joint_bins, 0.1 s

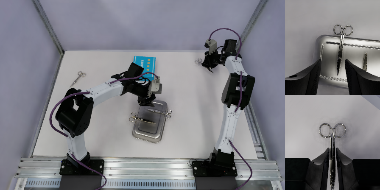R joints -13 145 124 -30 -38 -37, 607 -346 60, 61 50 -62, 63 -78 -1, 11. L joints -36 106 76 -24 45 49, 302 -28 127, -7 -81 -58, -99 13 -5, 43. Camera -180 18 965, 52 1 -85, 1 -100 -1

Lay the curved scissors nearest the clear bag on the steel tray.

130 119 117 130 128 128 0 134 125 126 125 127 129 131
